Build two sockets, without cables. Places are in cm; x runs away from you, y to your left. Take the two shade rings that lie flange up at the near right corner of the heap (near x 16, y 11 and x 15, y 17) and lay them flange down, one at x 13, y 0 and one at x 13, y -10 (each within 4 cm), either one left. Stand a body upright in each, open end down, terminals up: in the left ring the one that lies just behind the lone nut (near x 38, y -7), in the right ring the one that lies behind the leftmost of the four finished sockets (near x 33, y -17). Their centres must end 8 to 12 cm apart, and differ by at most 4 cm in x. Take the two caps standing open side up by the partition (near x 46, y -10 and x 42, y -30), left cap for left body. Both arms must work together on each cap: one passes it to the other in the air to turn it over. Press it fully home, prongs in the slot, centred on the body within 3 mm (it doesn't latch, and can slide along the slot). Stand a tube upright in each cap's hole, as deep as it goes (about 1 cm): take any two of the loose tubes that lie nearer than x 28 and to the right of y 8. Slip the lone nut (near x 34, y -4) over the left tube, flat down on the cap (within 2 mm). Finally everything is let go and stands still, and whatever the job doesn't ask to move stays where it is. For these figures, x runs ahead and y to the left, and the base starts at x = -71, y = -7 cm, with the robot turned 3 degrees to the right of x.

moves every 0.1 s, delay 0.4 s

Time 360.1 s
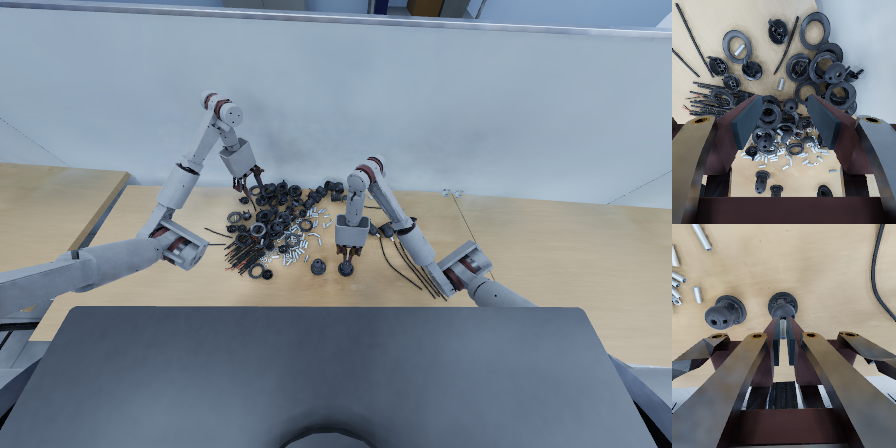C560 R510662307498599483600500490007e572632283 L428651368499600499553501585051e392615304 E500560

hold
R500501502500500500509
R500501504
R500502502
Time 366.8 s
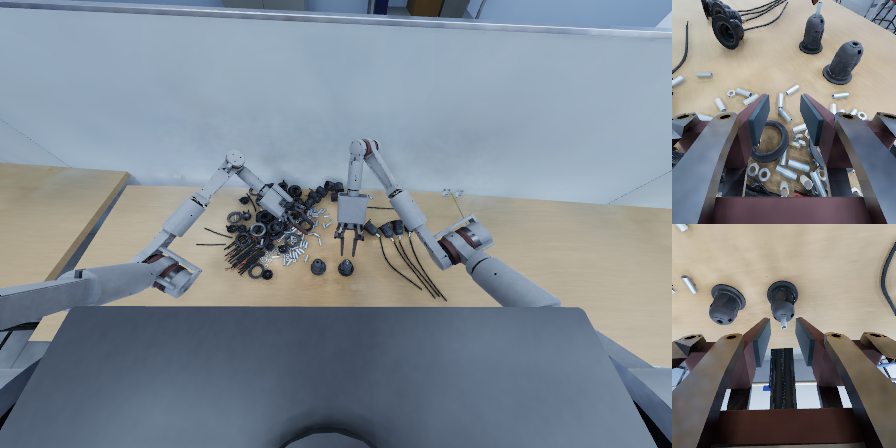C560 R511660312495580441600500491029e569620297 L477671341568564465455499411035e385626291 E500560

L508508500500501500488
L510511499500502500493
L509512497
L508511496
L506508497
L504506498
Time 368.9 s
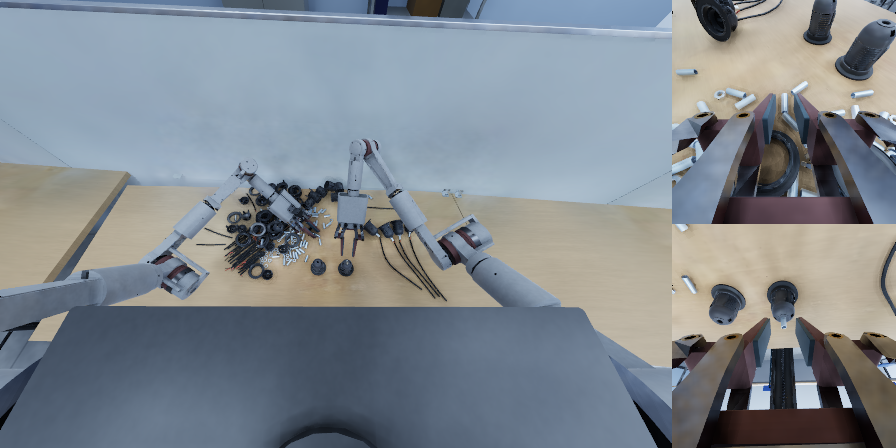C560 R511660312495580441600500491029e569620297 L483679340568564464453500412016e389627291 E500560

L500500500500500500495
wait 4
L500492500499500501495
L500485499499499502495
L501481494494492509495
L501480488488485516495
L502481482484478524495
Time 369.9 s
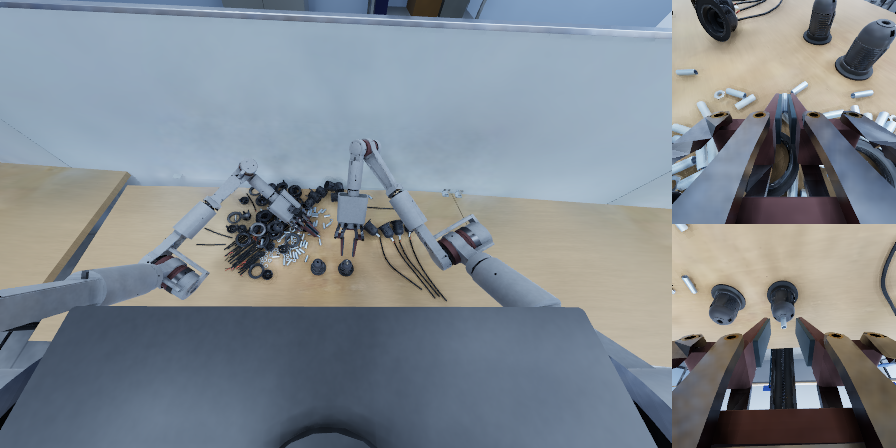C560 R511660312495580441600500491029e569620297 L482679339567564464453499412006e389627291 E500560

L503484477481471530495
L505484475482467530495
L505484475484466530495
L505484475487464529495
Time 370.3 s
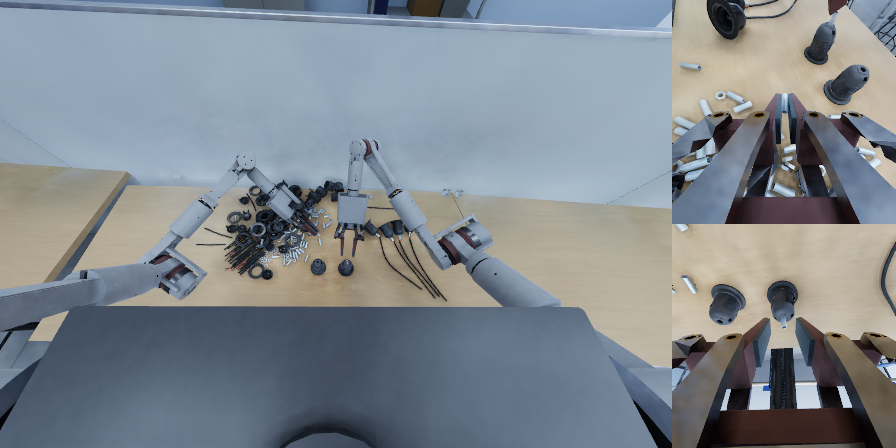C560 R511660312495580441600500491029e569620297 L483671336561571466472479406006e389627291 E500560

L506483476490462529495e543505497
L506483475493461528495e548505495
L508482474495460526495
L507484475498461525494
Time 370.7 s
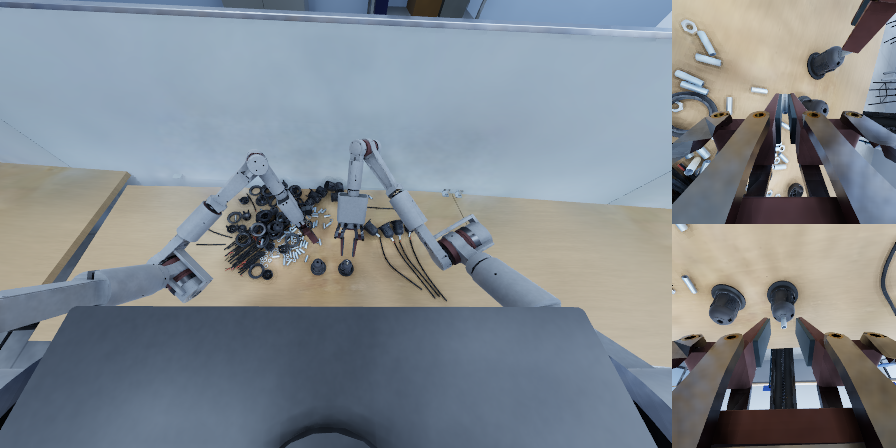C560 R511660312495580441600500491029e569620297 L483665326540587470537455419006e397628291 E500560

L507485476500462523495
L506493481501472516495
L505500487501481511495e516499496
L502504493501490506495e501498502
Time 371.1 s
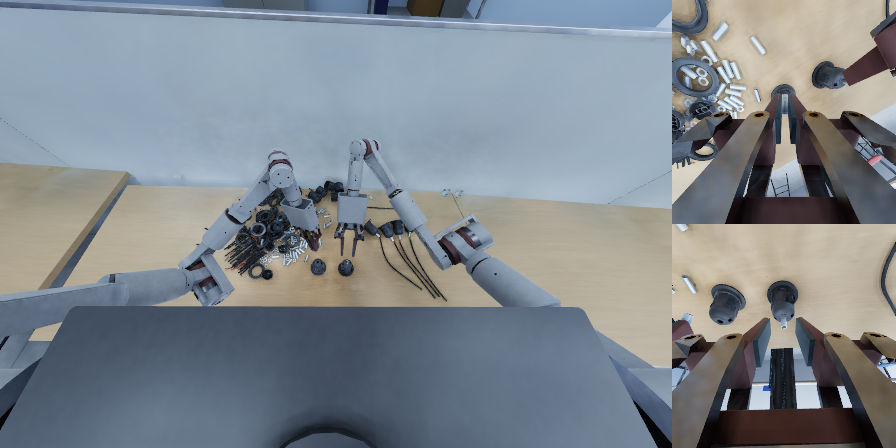C560 R511660312495580441600500491029e569620297 L484658316516596478591477465006e414629289 E500560

L501506497
L500503500
hold
hold
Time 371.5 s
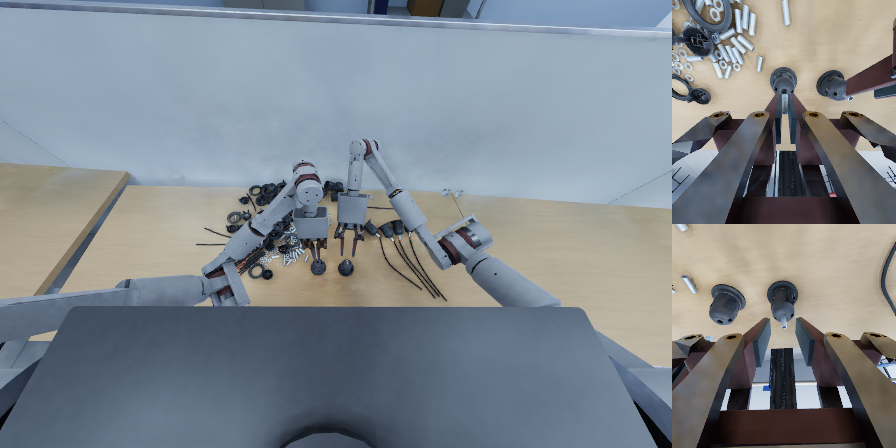C560 R511660312495580441600500491029e569620297 L486657309501598482600499503006e427630286 E500560

hold
L500503499
L500506499
L500507499
L500507499
L500506499
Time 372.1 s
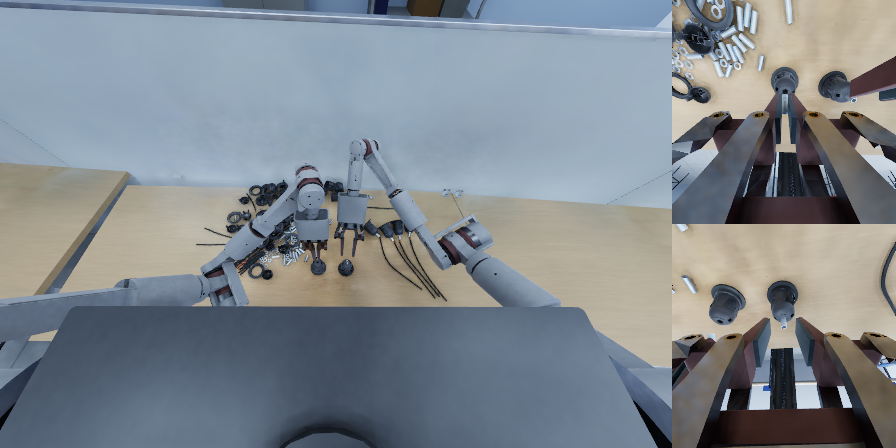C560 R511660312495580441600500491029e569620297 L486657309500598483600500504006e426630286 E500560

L500505499e493499503
L500502499e495498504
hold
hold
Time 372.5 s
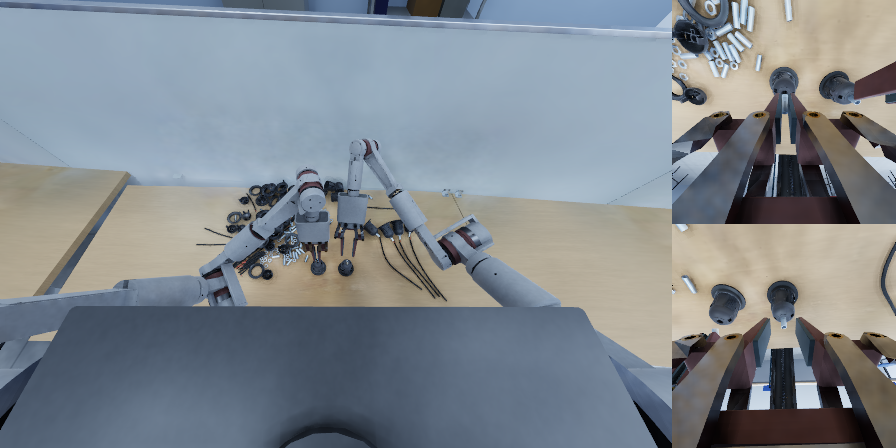C560 R511660312495580441600500491029e569620297 L486660308500598482600500504006e425630286 E500560

hold
L500501502500500500509
L500502503
L500503501
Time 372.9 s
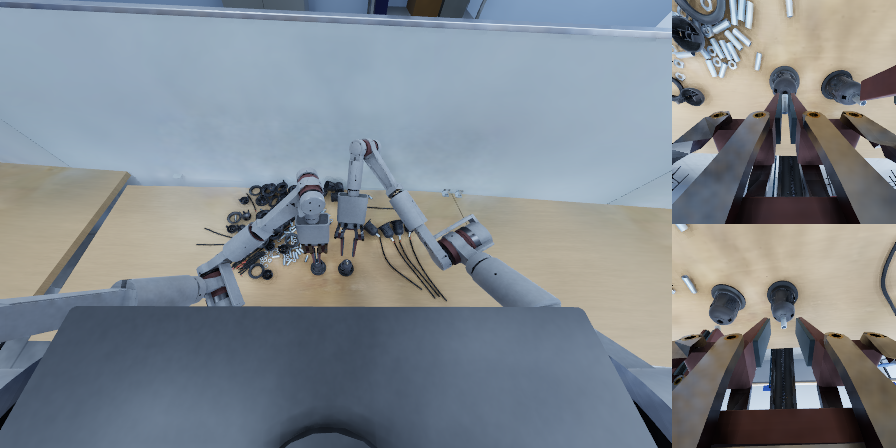C560 R511660312495580441600500491029e569620297 L486662308500598482600500503006e423631286 E500560

L500503499
L500503499
L500503499
L500501500496500500500
L501499501492500500500
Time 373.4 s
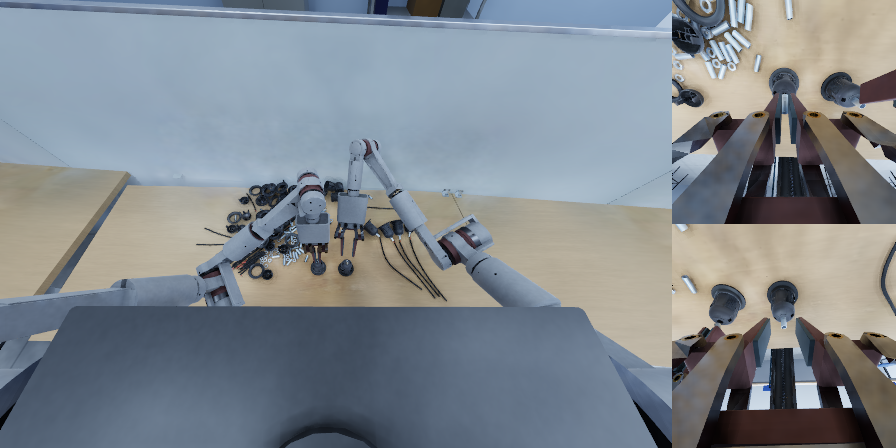C560 R511660312495580441600500491029e569620297 L486662308500598482600500504007e423630286 E500560

L502498503490500499500
L501499503489500499500
L501500503490500500500e498489515
L501500503490500500500e495488518
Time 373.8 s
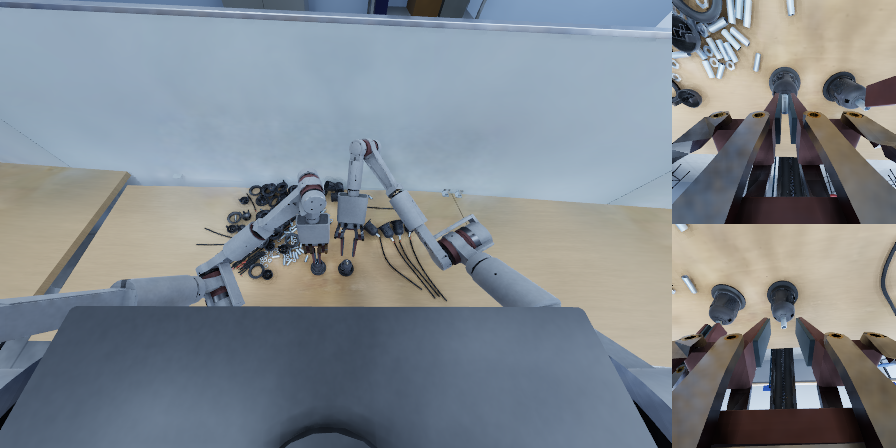C560 R511660312495580441600500491029e569620297 L486664308500598479600501504007e423630287 E500560

L498500504490500500500
L498501504489499500500
L500502503488499500500
L501501503488500500500e496484518
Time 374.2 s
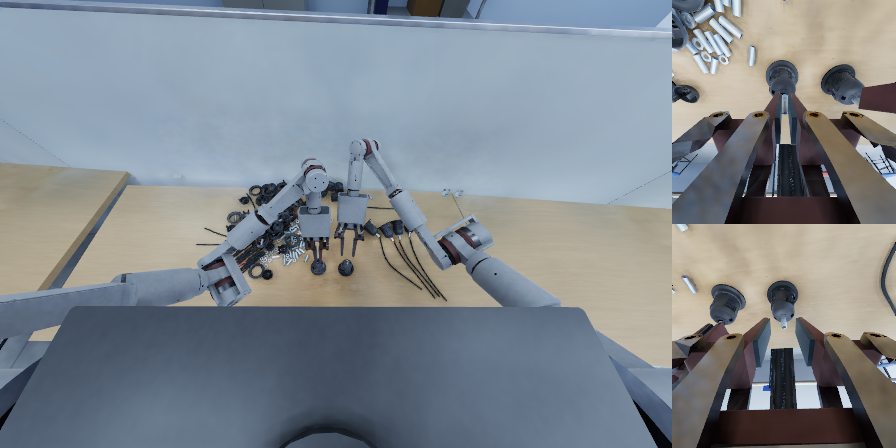C560 R511660312495580441600500491029e569620297 L487663308501593463600500503007e425627291 E500560

L500501503490500499500e492483520
L496503506492500500500
L498502503495500500500
hold
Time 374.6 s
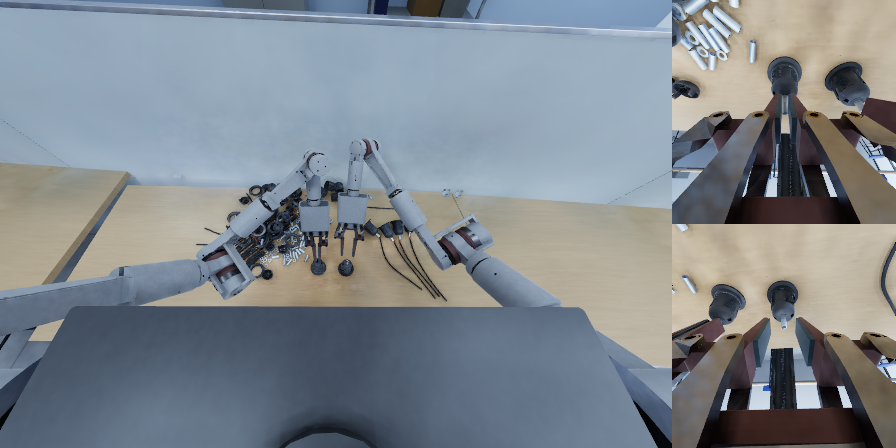C560 R511660312495580441600500491029e569620297 L486664309501585448600501503007e425623295 E500560

hold
hold
L500497500
L500495500
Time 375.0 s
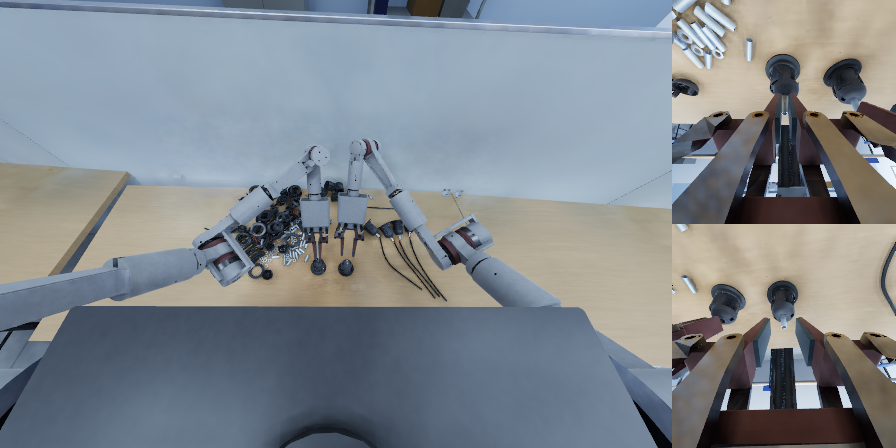C560 R511660312495580441600500491029e569620297 L486664311502579439600500503007e424618301 E500560

L500494499504500500500
L501493498507500500500e487499504
L501493497511500500500e483500504
L498494498515500501500
L499493497517501501500
L499493496517501501500
L500492496516500500500
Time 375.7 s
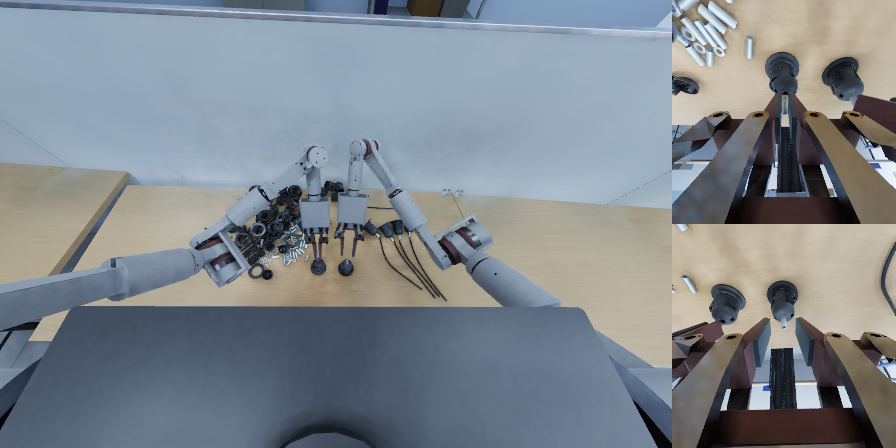C560 R511660312495580441600500491029e569620297 L486662310502584445600500503007e421619301 E500560

L501493496515500500500
L501495496511501500500e506508490
L502496497507501500500e510508489
L503498497
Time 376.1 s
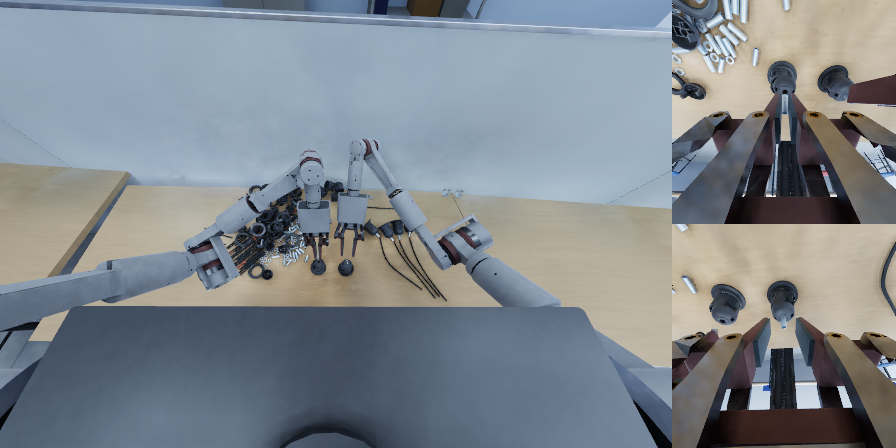C560 R511660312495580441600500491029e569620297 L487658310501595468600500504007e417621299 E500560

L501499498
hold
hold
hold
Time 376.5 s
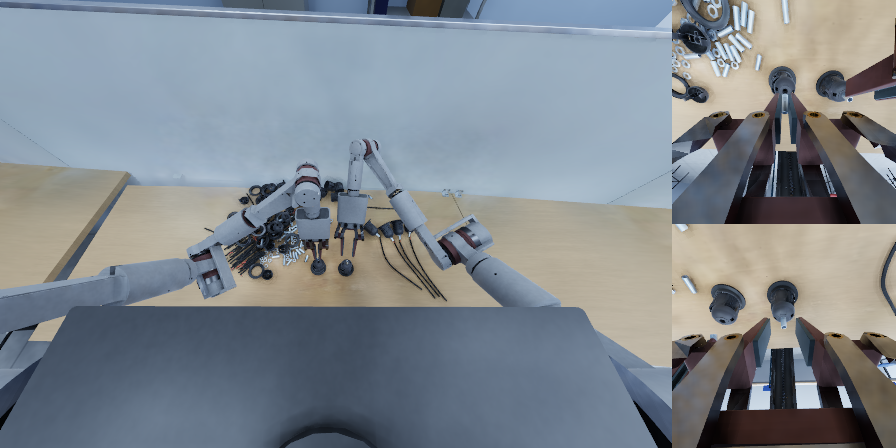C560 R511660312495580441600500491029e569620297 L487657309501598482600500504007e418624296 E500560

L500504500500500500490
L499509501
L499510500500500500494
L499508499500500500494e504508489
L500507498499500500494e507509488
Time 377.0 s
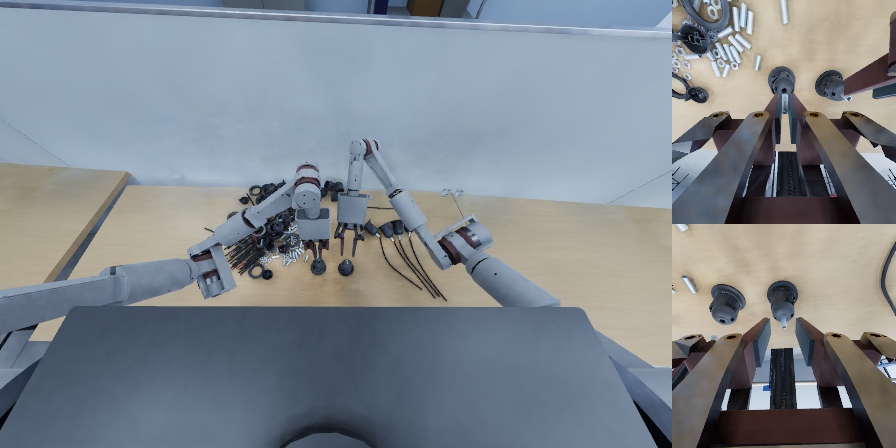C560 R511660312495580441600500491029e569620297 L487657308501598482600500503007e418624296 E500560

L501505497
L500502499
hold
hold
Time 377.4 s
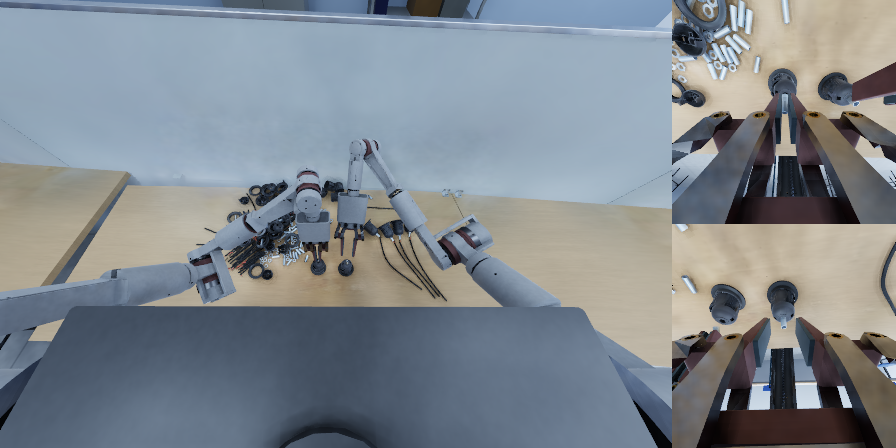C560 R511660312495580441600500491029e569620297 L487661308501598483600500503006e418626294 E500560

hold
L500502500500500500509
L499504500
L499504499
L500503499e505505492
L500503499e507505491
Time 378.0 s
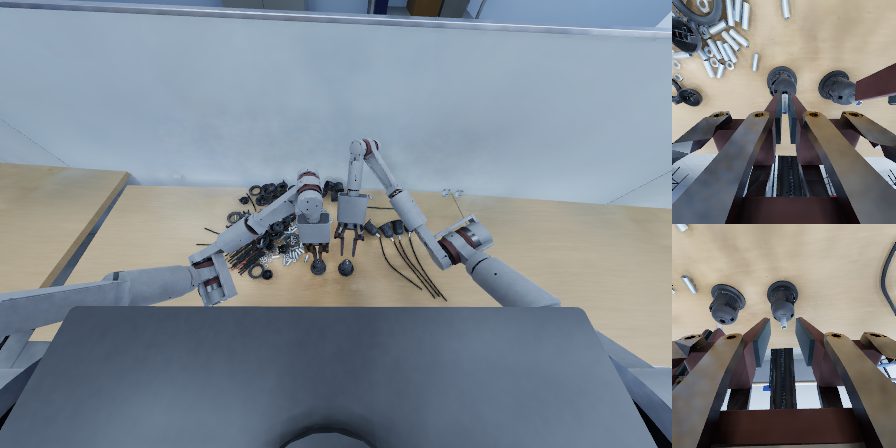C560 R511660312495580441600500491029e569620297 L487661308501598482600500503006e419627292 E500560

L501503498
L500501500497500500500
L501499501493500500500
L501499502491500500500
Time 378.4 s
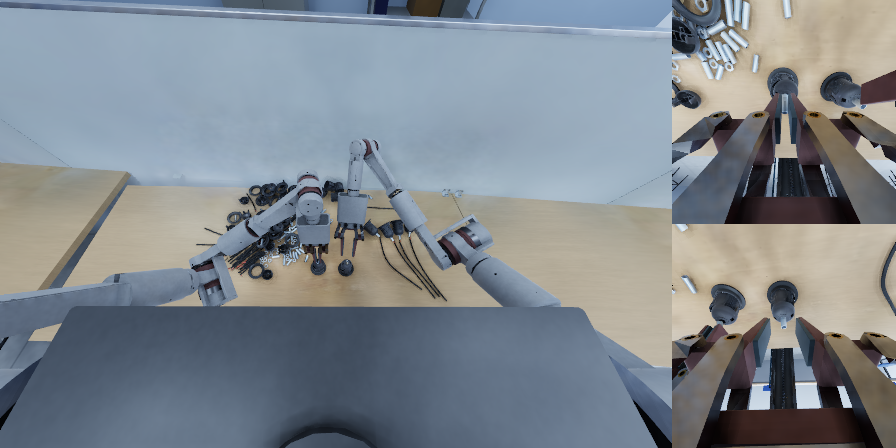C560 R511660312495580441600500491029e569620297 L486663308501598482600500503007e419628291 E500560

L500500502490500500500
L500500502489499500500
L501500503489499500500
L501500503490500500500
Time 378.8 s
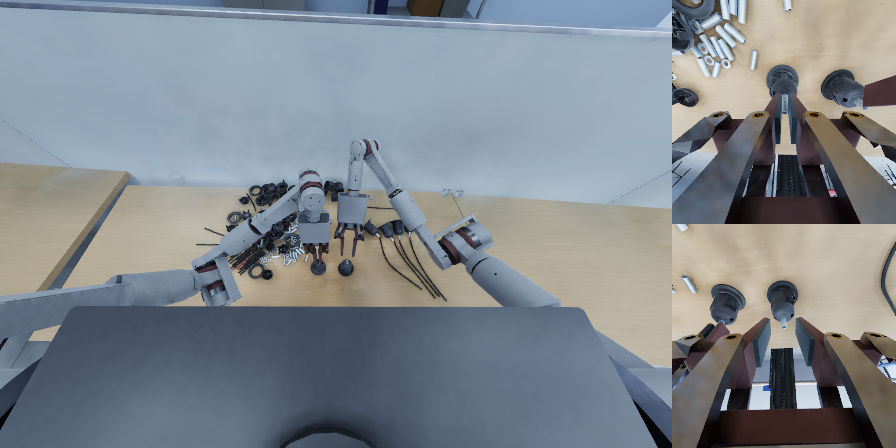C560 R511660312495580441600500491029e569620297 L487664308501597476600500503007e421628290 E500560

L501501503490500500500
L500502503488500500500e496486517
L500502504488499500500e494484520
L498502506490499500500
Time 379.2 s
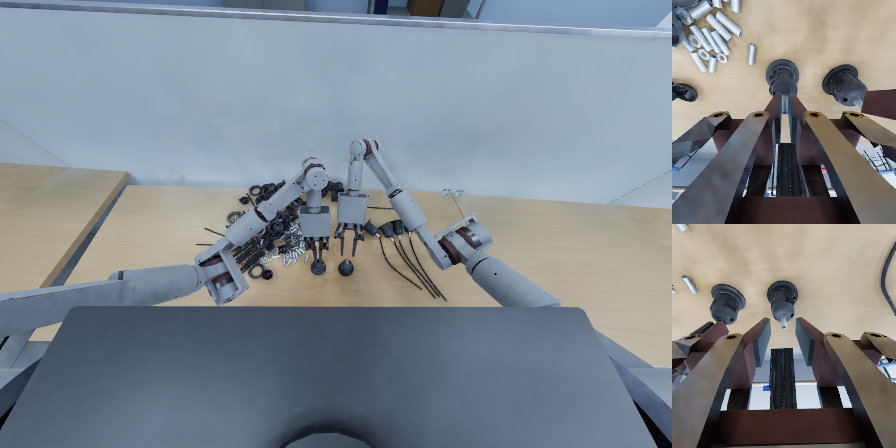C560 R511660312495580441600500491029e569620297 L487664308501592460600501504007e423626293 E500560

L499502503491500500500
L500500502495500500500
Le497495505
Le496497504
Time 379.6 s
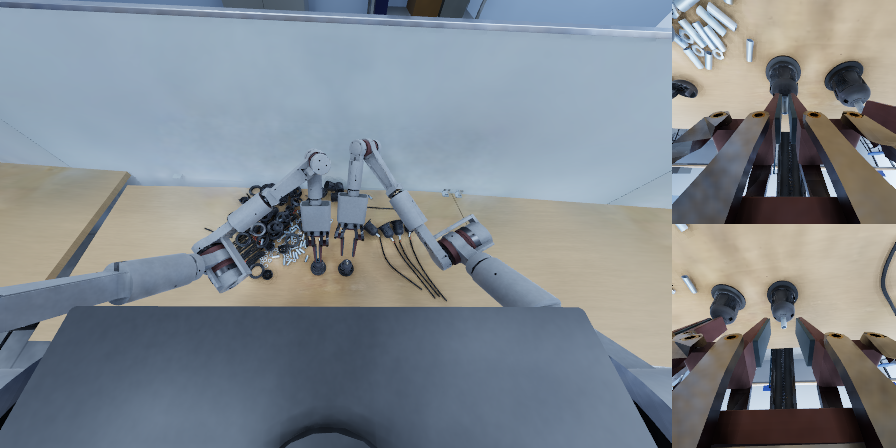C560 R511660312495580441600500491029e569620297 L486665309501584445600501503007e423621298 E500560

hold
hold
hold
L499500500
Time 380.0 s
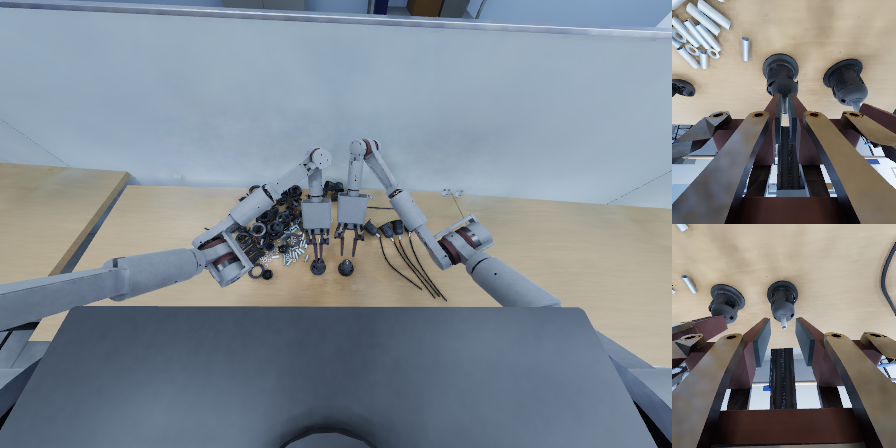C560 R511660312495580441600500491029e569620297 L487665310502580440600500503007e424618301 E500560

L498500500
L498500500
L498500500e490494508
Le491494508
L497500502
hold
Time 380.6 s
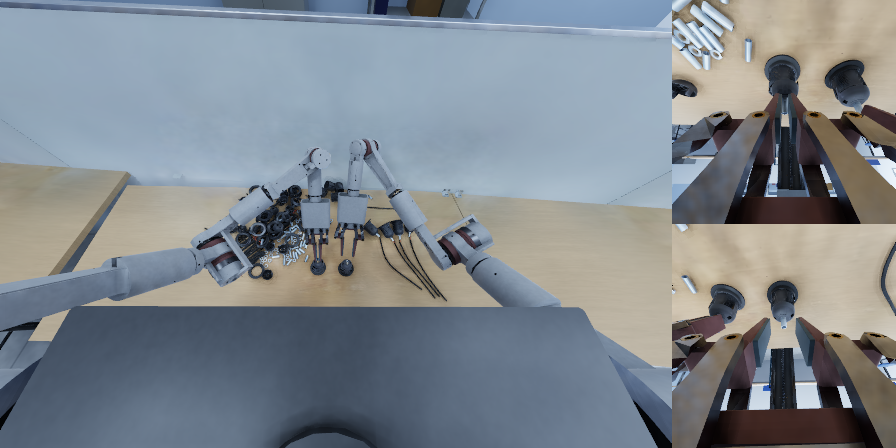C560 R511660312495580441600500491029e569620297 L486665310501580440600501503007e423618301 E500560

hold
hold
hold
L499500500
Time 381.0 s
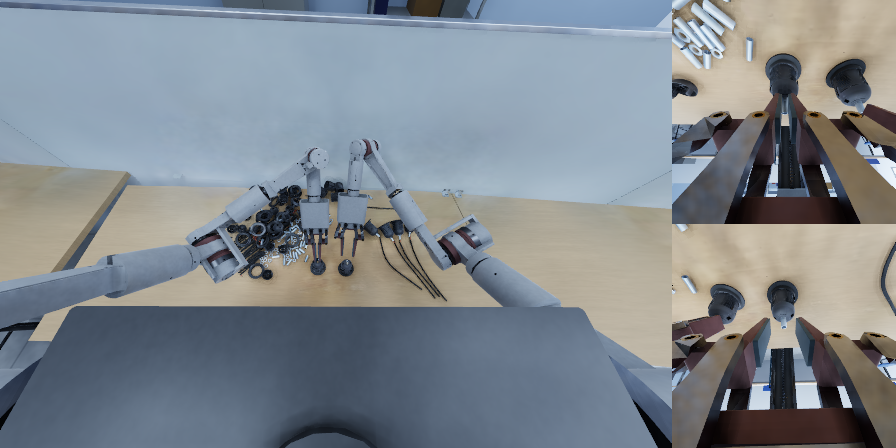C560 R511660312495580441600500491029e569620297 L486665310502580440600500503007e420617303 E500560

L498500500
hold
Le497497503
Le497497503
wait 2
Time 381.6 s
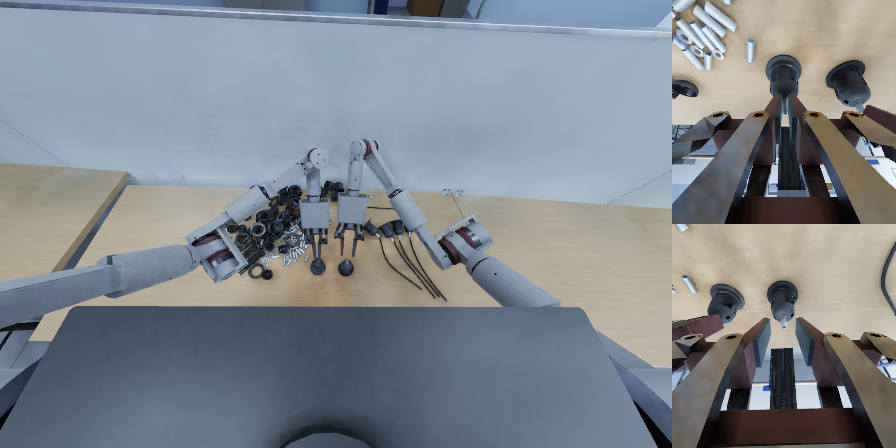C560 R511660312495580441600500491029e569620297 L486665310502580440600500503007e420617303 E500560

hold
L500500500500500500523
L500500500500500500523
L500500500500500500517
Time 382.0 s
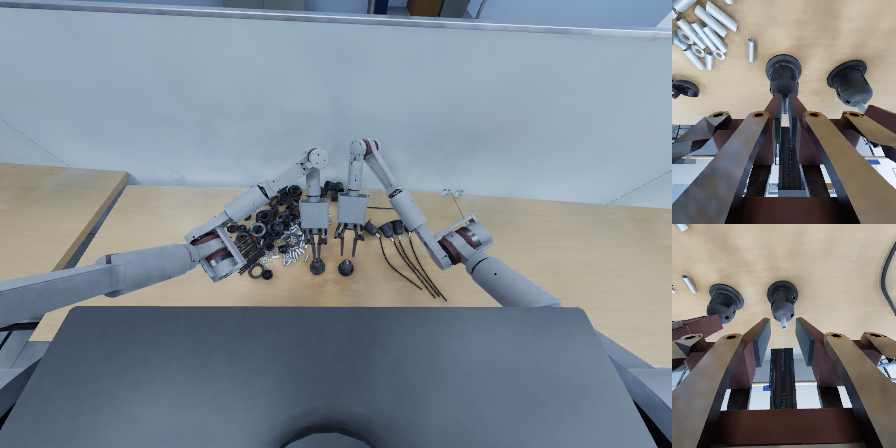C560 R511660312495580441600500491029e569620297 L485665310501580440600500503007e420617303 E500560

hold
hold
hold
hold
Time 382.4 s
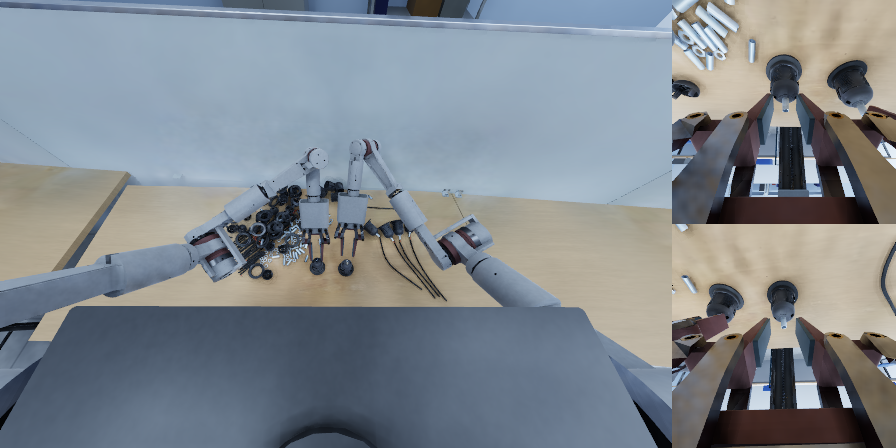C560 R511660312495580441600500491029e569620297 L485665310501580440600501503028e419617303 E500560

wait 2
L500493504
L500487507
L500487507
L500489506
L500494504e497492507
L500498501e496495505
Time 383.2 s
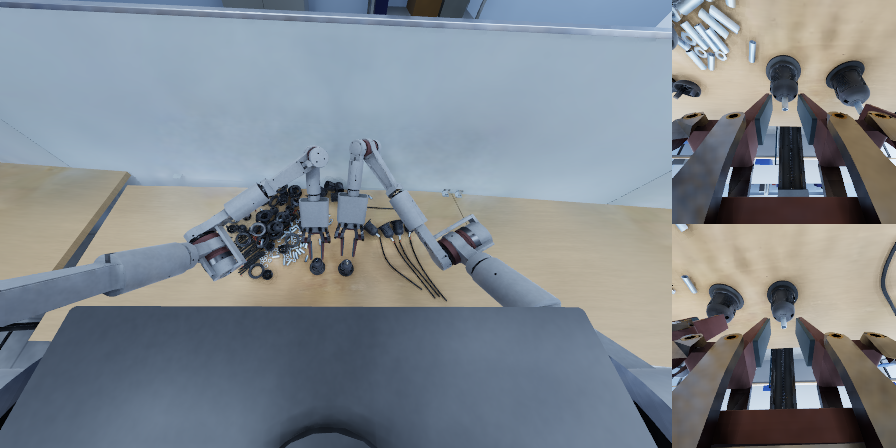C560 R511660312495580441600500491029e569620297 L485664311501580440600500503029e419616304 E500560

hold
hold
hold
L500501498507501500510
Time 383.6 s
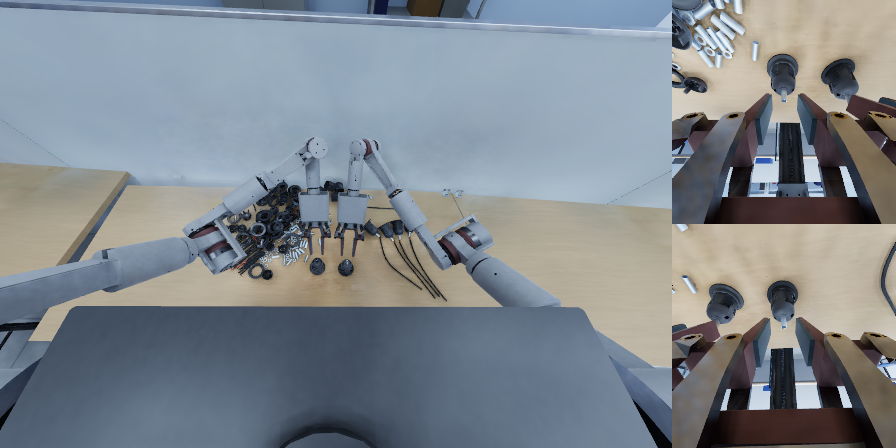C560 R511660312495580441600500491029e569620297 L485660313502580440600500503029e420613307 E500560

L500502496514502499510
L499501493520503498522
L499500492524504499516
L499499491525505499511
L499499491525505499500e500522478
